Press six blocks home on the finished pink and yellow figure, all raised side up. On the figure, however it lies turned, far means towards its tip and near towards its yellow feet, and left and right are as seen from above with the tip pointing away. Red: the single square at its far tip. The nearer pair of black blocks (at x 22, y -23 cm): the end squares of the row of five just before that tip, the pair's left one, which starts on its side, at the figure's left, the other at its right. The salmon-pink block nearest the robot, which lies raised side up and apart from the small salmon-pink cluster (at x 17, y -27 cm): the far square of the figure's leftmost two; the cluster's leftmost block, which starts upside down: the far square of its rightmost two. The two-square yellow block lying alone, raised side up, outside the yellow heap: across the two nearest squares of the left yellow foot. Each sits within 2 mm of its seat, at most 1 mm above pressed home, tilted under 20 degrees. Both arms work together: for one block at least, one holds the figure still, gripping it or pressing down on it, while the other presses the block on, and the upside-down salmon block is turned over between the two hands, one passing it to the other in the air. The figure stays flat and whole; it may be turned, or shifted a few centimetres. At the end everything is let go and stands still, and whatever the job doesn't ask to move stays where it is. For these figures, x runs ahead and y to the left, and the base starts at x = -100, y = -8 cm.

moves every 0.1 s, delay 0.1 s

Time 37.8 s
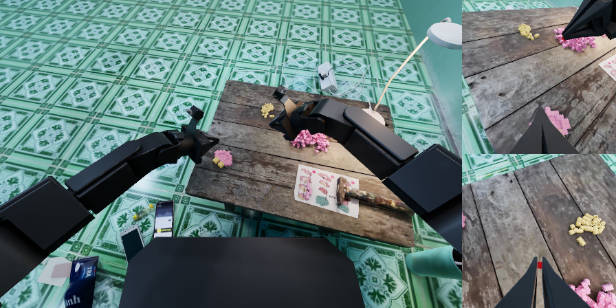C561 R528631345445573541559500580006e605584268 L489630330572551548564477427000e404586252

R488496474500501502500 L508505501
R490496473500504500500 L506505500
R484499464500502501500 L506505500
R487502472 L506505500
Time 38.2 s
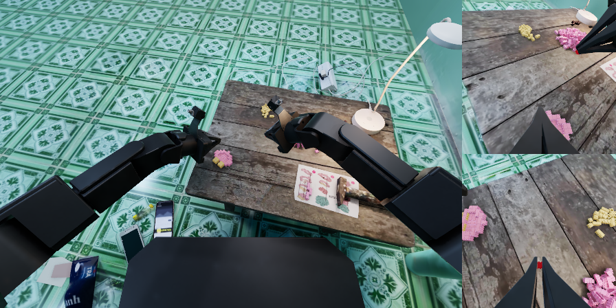C561 R524631335447573543563500578006e605588261 L490632331572550548565476428000e405587253

R489499479500500501500 L505505499
R491498482501502500500 L504506498
R488500477 L504507497500501500500
R491503479499501501500 L503508496
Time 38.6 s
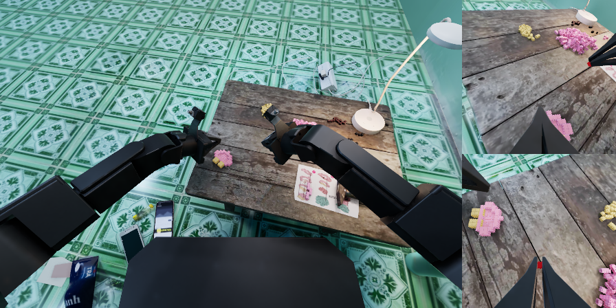C561 R521630328449573545565499576006e605591255 L490632331572549548564476427000e405587253

R492500486 L502509496
R489499486 L500509496500501501500
R490500487 L500511494
R492501489499500501500 L500510495
